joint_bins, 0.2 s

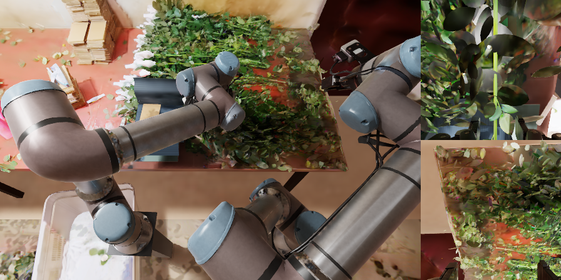R joints 45 -127 110 -95 -70 -40, 378 -365 1214, 50 -1 -87, 1 100 -1, 88. L joints 38 -83 103 -94 -78 -144, 424 76 965, -1 34 -94, -100 -2 0, 43. Camera -127 3 1795, 47 2 -88, 4 -100 0

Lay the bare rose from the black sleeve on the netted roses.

128 128 128 128 128 128 255 128 128 129 127 128 129 123
